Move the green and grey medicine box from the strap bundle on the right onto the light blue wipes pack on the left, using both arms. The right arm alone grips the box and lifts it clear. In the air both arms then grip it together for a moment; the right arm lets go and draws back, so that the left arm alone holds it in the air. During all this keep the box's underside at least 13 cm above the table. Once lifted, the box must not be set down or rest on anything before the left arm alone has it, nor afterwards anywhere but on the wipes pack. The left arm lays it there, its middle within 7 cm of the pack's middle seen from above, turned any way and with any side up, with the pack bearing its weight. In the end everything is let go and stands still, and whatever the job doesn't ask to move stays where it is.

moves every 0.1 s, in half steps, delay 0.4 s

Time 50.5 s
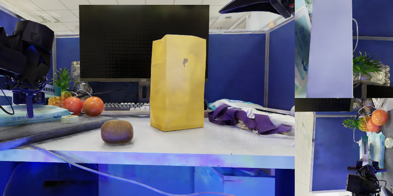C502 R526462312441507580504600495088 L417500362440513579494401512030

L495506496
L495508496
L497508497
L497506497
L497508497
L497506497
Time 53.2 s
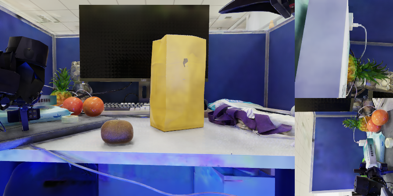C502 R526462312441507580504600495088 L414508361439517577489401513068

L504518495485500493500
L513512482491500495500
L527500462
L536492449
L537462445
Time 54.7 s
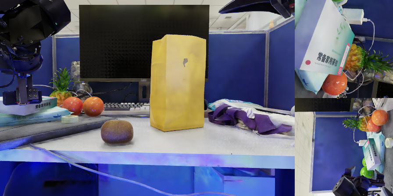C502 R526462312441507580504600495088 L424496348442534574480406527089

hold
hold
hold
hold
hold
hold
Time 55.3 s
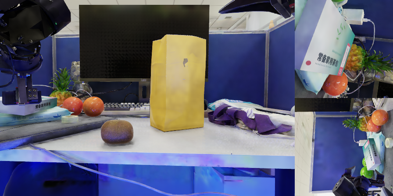C502 R526462312441507580504600495088 L424496348442534574480406528089

hold
hold
hold
hold
hold
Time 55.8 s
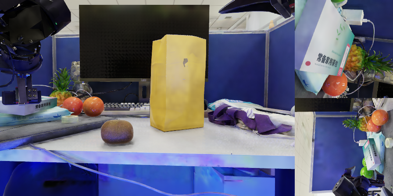C502 R526462312441507580504600495088 L424496348442534574480406528089

done
